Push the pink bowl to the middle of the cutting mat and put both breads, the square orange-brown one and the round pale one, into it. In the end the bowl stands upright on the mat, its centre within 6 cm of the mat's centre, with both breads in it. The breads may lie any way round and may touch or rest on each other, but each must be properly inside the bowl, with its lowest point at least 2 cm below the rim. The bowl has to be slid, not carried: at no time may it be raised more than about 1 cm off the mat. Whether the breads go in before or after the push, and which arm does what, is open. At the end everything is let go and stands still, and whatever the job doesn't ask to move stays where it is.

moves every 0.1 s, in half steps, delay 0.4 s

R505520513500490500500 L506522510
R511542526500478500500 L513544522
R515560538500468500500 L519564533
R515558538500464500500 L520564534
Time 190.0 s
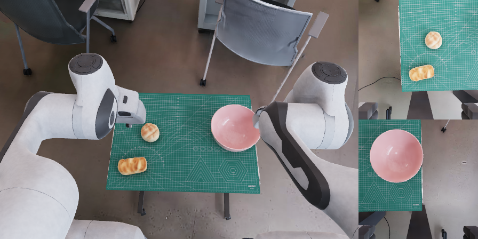C563 R578693337500600501600500495077e573608221 L453693344500600501600500493078e447608228

R514552536500464500500 L518558531
R514552536500462500500 L518558531
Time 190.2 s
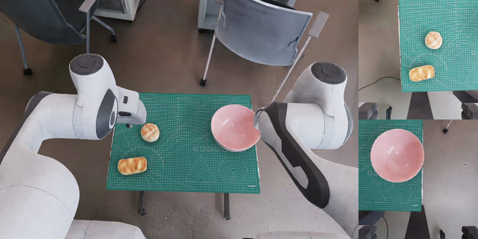C563 R579696339500600501600500503077e574607225 L454697346500600501600500493078e447607232

R513556539500462500500 L519560533
R513556539500462500500 L519560533
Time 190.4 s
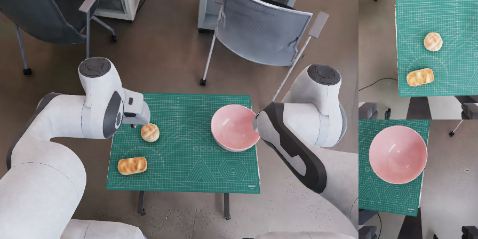C563 R580703343500600501599500517077e575604233 L456704349500600501600500493078e448604239

R515556538500462500500 L519560533
R515556538500462500500 L519558533
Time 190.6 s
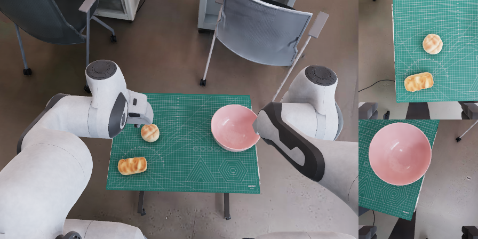C563 R581708347500600501595500531077e576603240 L458710352500600501600500493078e449603247

R514556536500462500500 L520560534
R512554537500462500500 L519560533
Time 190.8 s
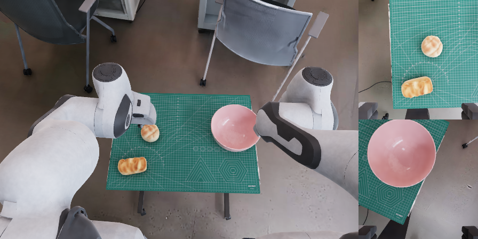C563 R583714350500600501589500545077e577602249 L460717355500600501600500493078e449602255

R515554538500462500500 L518560534
R515556538500464500500 L518558534500498500500
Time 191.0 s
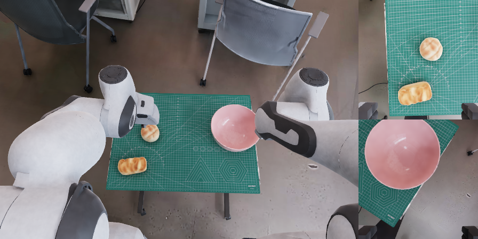C563 R584720354500600501582499558077e577602257 L462723358500600501600500493078e450602264

R515556538498464501500 L518558534
R512556537498462501500 L519560533
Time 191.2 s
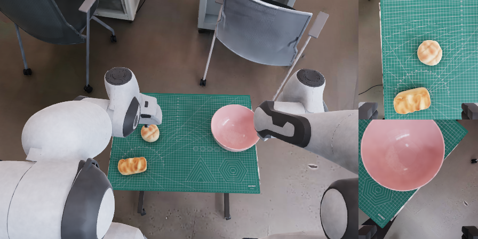C563 R586726358500600501572499569077e577603265 L464730361500600501600500493078e451603273

R512552537500464500500 L517558532
R512546532500468500500 L515550529
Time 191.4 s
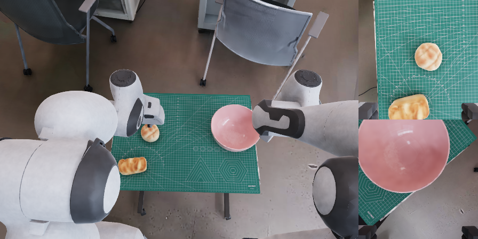C563 R587732361500600501562499579077e577604274 L465736365500600501600500494078e452604281

R509534523501478502500 L510536522
R508524518501478502500 L509528516
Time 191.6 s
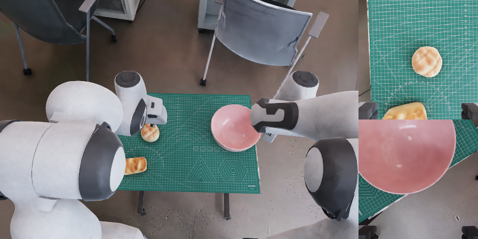C563 R589738365500600500549500587077e576607282 L467742368500600501600500494078e453607290

R505520513500474500500 L506524515
R505522513500478500500 L506524515
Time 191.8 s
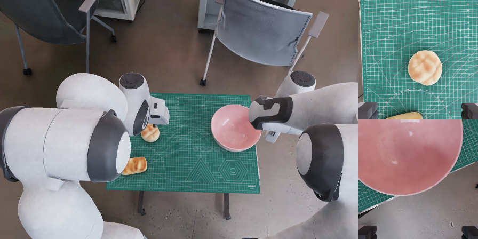C563 R590743368501600500538500593077e576609288 L469748370500600501600500494078e454610296

R503514510500488500500 L503516510
R504510507500484500500 L504512507
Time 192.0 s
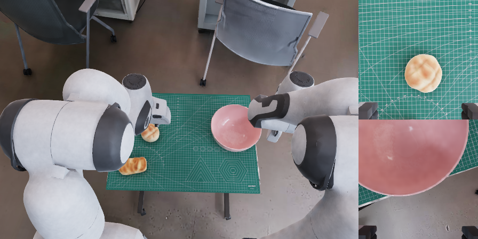C563 R590745370500600500530500595077e576611291 L470750372500600501600500494078e455612300

R502510508500474500500 L502510508
R503514510500476500500 L503514510
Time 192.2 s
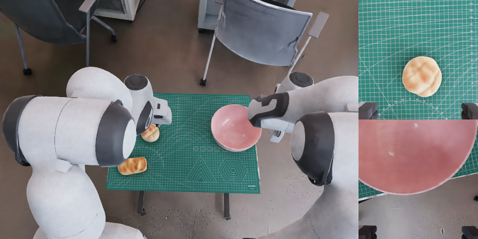C563 R591747371500600500521500598077e576612293 L470753373500600501600500494078e455613302

R505516509500482500500 L502514508
R502512508500484500500 L504514507498500501500
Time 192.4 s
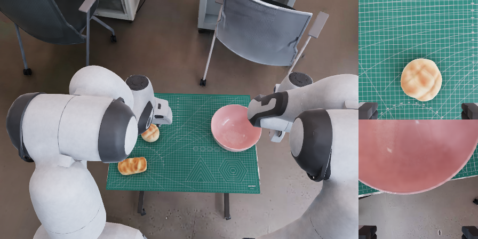C563 R591748372500600500516500599077e576613295 L471754374500600501600500494078e456614304

R503512510500484500500 L502514508
R504508507500490500500 L502508508
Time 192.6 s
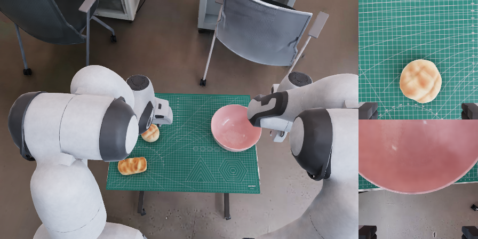C563 R591750372500600500507500600077e577613296 L471755374500600500600500494078e456615305

R504504502 L500502504
hold
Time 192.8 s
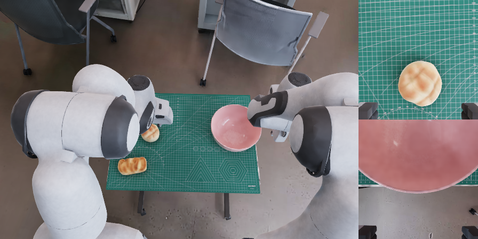C563 R591751373500600500500500600077e577614297 L471756375500600500600500494078e456616306

hold
hold
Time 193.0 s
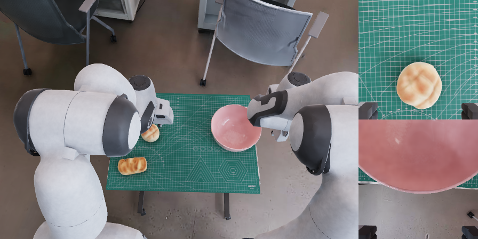C563 R592752374500600500496500600077e578615298 L472758376500600500600500494078e456617307

hold
L500524500
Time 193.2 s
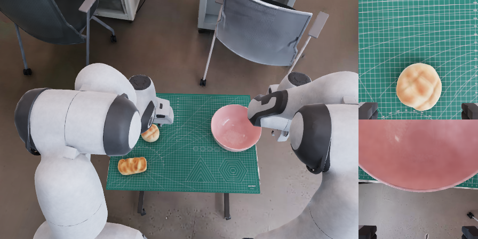C563 R592752374500600500496500600077e578615298 L472758376500600500600500494078e457617307

L500546500
L501562502
L500552504
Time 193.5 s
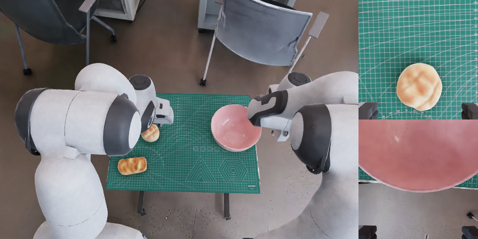C563 R592752374500600500496500600077e578615298 L472758376500600500600500494078e457617308

L500534504
L499526503
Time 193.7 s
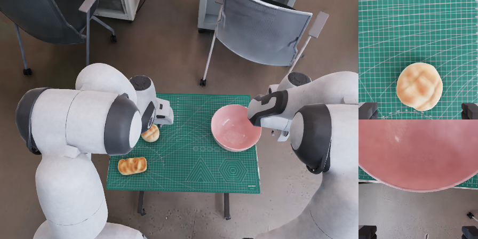C563 R592752374500600500496500600077e578615298 L471762375500600499600500494078e457619311

L501526502
L501520502
